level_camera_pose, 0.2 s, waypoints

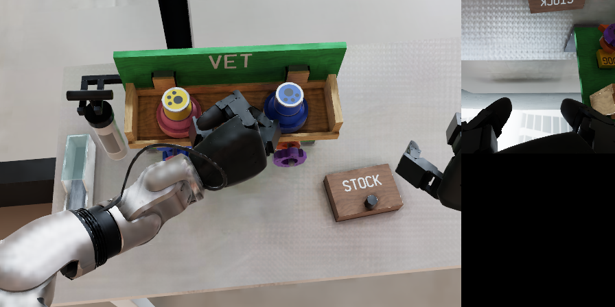R 259 544 272, -7 61 79, -100 0 -8, 54, tips -14 50 130, -16 114 128, -47 42 59. L 4 560 331, -5 34 94, 100 0 5, 35, tips 8 62 125, 9 106 132, 45 42 55. Camera 776, 0 90 44, 100 0 0
R565636318493561579400500492054t500500500i500500500m500500500 L501640333495534594600500505035t500500500i500500500m500500500

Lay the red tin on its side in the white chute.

R565636318493561579400500492060t500501500 L500637331495535594600500506014
